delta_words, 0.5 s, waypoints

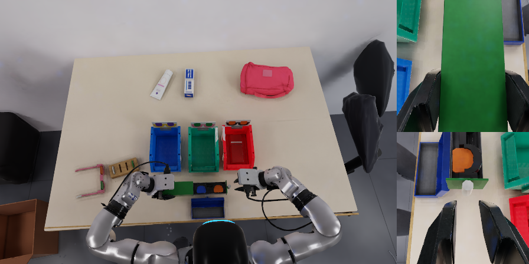R 135 912 203, -71 71 -3, -5 0 100, 21. L -93 943 195, 65 76 2, 3 0 -100, 47. Camera 1035, 0 91 41, 100 0 0

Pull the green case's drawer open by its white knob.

R right 1 up 1 away 1 tipleft 1 open 1 L left 9 down 50 away 14 ccw 7 close 44
